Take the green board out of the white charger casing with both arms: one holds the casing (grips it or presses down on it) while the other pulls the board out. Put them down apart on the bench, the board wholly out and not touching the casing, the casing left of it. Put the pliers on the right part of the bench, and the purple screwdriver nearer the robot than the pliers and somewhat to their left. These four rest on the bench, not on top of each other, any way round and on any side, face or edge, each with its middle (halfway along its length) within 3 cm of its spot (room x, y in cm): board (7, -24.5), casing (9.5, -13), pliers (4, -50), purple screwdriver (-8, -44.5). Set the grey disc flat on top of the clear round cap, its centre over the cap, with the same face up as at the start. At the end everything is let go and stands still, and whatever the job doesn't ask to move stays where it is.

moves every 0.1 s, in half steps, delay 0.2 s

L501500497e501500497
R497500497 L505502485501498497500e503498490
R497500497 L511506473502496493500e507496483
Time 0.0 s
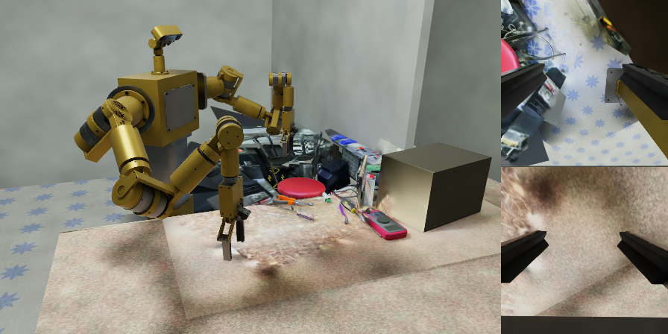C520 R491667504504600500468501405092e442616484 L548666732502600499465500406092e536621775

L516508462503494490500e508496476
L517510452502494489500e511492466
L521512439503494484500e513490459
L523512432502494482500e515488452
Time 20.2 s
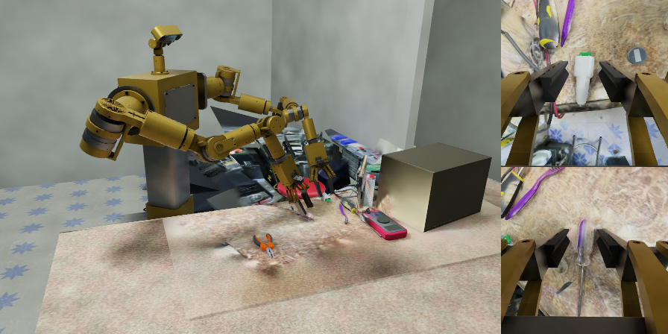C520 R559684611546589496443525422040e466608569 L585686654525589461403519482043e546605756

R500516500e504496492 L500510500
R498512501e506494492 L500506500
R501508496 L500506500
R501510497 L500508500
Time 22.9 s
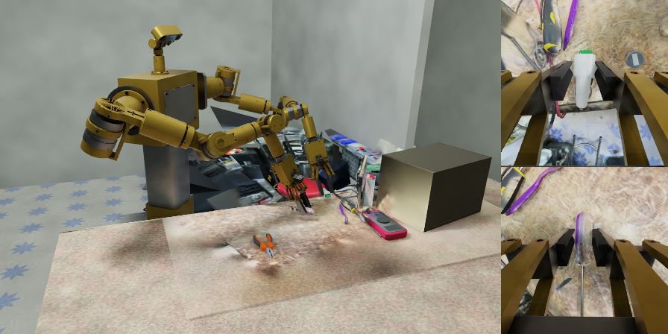C520 R558683612545589497446524419025e467606568 L585684653525589461403519482031e546603756

R497498497494472502490e511498464
R495500493495468504490e511496460
R490500491493462505490e512496455
R486500486493460505490e512494449
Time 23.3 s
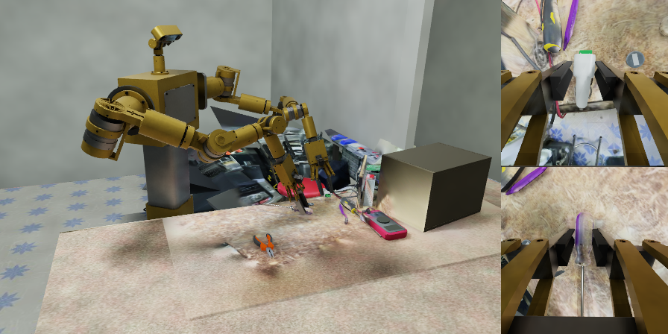C520 R556683613542591503463520409025e469605562 L585684653525589461403519482031e546603756

R482502485493458505490e510492445
R476502485495454504490e510492444
R471502483495452504490e508490440
R466502476495452504490e506486440
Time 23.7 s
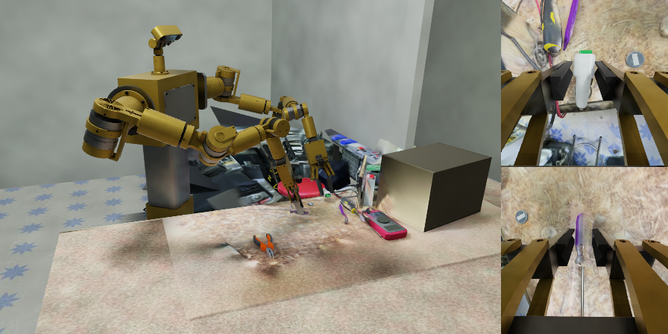C520 R552683612536593512495515401025e471604552 L585684653525589461403519482031e546603756

R462500475495452504490e504484439
R456500473498452505490e502482440
R450498473499452504490e499482439
R447498470501454504490e497482437
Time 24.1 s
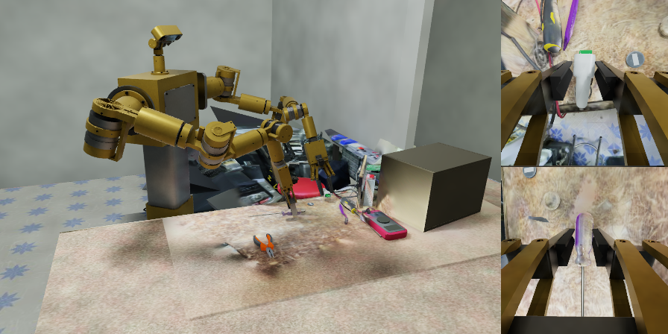C520 R543683610526594522532513406025e472601539 L585684653525589461403519482031e546603756

R444496469501456504490e496482440
R446494468503458503490e493482443
R446490473506460504490e491482446
R446490473508466504490e490482448
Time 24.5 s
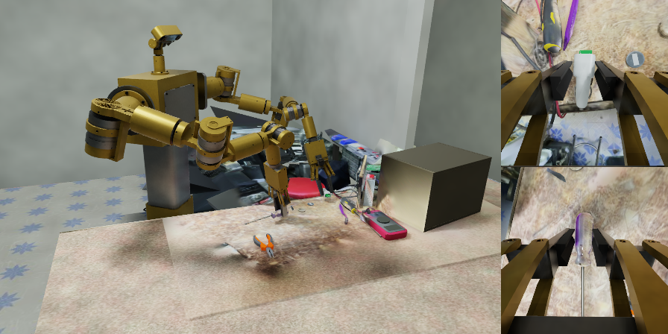C520 R531682606513594532564517425025e472598527 L585684653525589461403519482031e546603756

R448488478510468503490e489484451
R453488474507472502490e489484457
R457486481507476502490e489486464
R464488483507480502490e491488469
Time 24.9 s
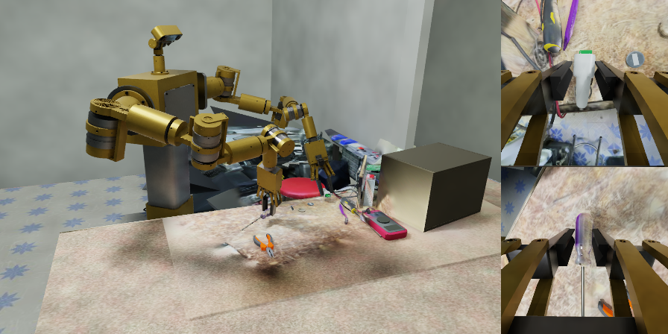C520 R519680602501592540581522446025e470594517 L585684653525589461403519482031e546603756

R472490487507486502490e491490476
R481492490504490501490e493494481
R489496493502494499490e496496489
R495498498e498498494
